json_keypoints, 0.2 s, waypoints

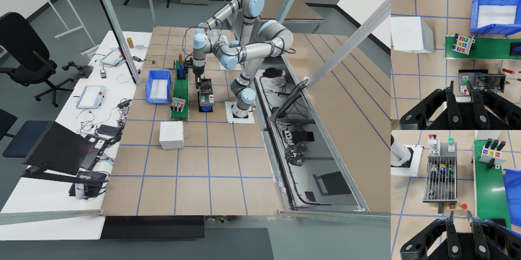R 402 40 188, -1 34 -94, 100 5 1, 38. L 418 389 342, 0 0 -100, 5 -100 0, 38. Camera 461 1142 1032, -4 -49 -87, -100 0 5
{"right": {"points": [403.3, -1.0, 300.9, 373.0, 38.4, 187.8, 431.3, 41.2, 188.2]}, "left": {"points": [418.4, 388.7, 461.8, 419.4, 359.8, 341.8, 416.6, 417.7, 341.8]}}

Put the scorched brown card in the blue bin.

{"right": {"points": [379.5, -2.8, 296.9, 349.1, 36.4, 183.8, 407.2, 39.3, 184.2]}, "left": {"points": [418.2, 388.6, 461.7, 419.2, 359.5, 341.6, 416.4, 417.8, 341.7]}}
